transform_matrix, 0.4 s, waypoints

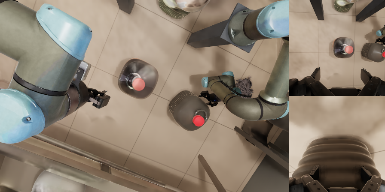R -411 -558 141, -52 22 -82, -38 -93 -1, 88. L -461 170 988, 0 -12 -99, 0 -99 12, 87. Camera -314 85 1531, -18 -14 -97, 43 -90 5
right matrix: 0.764 -0.376 -0.524 -0.411 -0.305 -0.927 0.219 -0.558 -0.568 -0.008 -0.823 0.141; gripper: 0.088
left matrix: 1.000 0.000 -0.003 -0.461 0.000 -0.993 -0.117 0.170 -0.003 0.117 -0.993 0.988; gripper: 0.087

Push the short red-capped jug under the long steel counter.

right matrix: 0.757 -0.381 -0.530 -0.424 -0.310 -0.925 0.221 -0.555 -0.574 -0.003 -0.819 0.147
left matrix: 1.000 0.001 -0.001 -0.460 0.001 -0.993 -0.116 0.170 -0.001 0.116 -0.993 0.988
